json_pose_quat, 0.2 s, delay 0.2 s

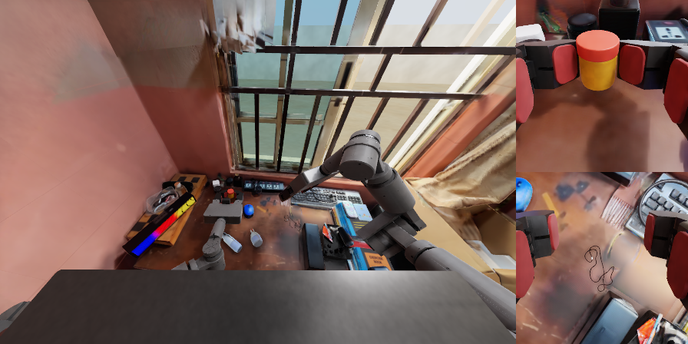R 608 -180 202, 38 17 -91, 43 -90 1, 106. L 736 176 51, 91 1 -41, -2 -100 -8, 17. Base. Head 0 43. Camera 134 -1 796, 73 0 -68, 0 -100 0
{"right": {"position": [0.608, -0.180, 0.202], "rotation": [0.041, -0.953, -0.215, -0.207], "gripper": 0.106}, "left": {"position": [0.736, 0.176, 0.051], "rotation": [0.027, -0.840, 0.031, -0.541], "gripper": 0.017}, "base": [0.000, 0.000, 0.000], "head": [0.000, 0.750]}

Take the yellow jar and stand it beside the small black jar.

{"right": {"rotation": [0.041, -0.953, -0.216, -0.207]}, "left": {"position": [0.750, 0.266, 0.042], "rotation": [0.089, -0.829, -0.086, -0.545], "gripper": 0.008}, "head": [0.000, 0.748]}
